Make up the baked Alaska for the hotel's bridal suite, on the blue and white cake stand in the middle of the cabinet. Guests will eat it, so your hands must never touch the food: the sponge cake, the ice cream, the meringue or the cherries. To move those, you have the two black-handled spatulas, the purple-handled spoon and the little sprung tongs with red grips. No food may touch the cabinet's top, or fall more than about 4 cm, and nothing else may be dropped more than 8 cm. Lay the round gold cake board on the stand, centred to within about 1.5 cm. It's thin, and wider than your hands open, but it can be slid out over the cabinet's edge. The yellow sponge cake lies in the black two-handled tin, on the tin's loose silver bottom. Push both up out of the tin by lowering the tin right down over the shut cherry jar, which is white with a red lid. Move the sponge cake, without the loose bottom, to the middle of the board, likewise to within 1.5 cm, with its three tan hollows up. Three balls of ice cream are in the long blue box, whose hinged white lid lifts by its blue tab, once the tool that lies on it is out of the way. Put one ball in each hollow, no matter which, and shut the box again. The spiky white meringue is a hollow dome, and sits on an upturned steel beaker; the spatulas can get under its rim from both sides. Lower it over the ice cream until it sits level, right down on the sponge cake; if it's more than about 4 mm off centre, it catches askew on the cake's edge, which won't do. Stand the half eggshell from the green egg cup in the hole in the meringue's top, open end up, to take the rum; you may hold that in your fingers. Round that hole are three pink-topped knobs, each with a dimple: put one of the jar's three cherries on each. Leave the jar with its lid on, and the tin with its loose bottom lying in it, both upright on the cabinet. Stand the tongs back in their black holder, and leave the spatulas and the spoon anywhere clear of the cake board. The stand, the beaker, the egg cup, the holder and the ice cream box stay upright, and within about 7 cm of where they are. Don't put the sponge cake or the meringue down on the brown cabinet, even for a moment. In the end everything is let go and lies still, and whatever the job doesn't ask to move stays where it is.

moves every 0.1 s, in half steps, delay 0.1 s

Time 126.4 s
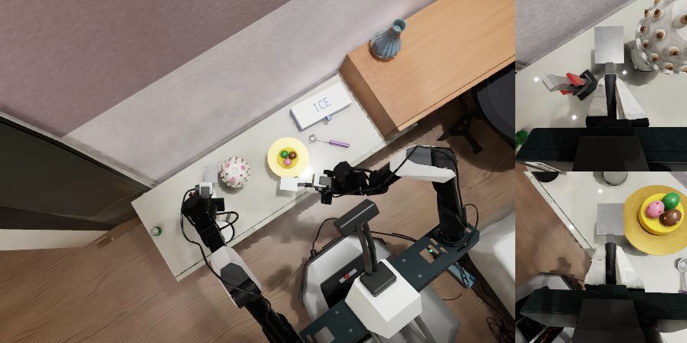C581 R540829290425565510514500599016 L458833285497576564600500505016

R425512490499514502490
R437512495497512503490
R449508499499510502490
R459506500499508502490
R464502499500506503490
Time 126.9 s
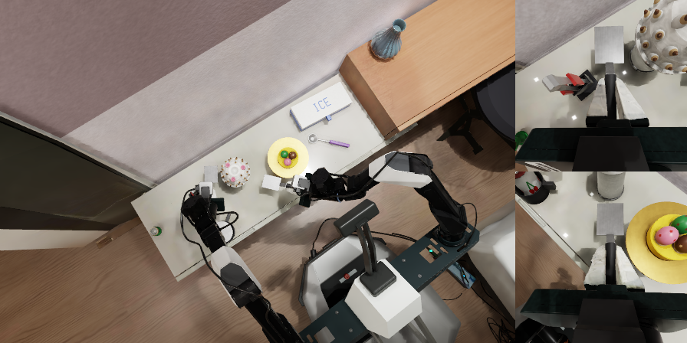C581 R525833289427565518524500597016 L458833285497576564600500505016

R480498499
R484498497499504502490
R483498499
R479498501500504503490
R482498500
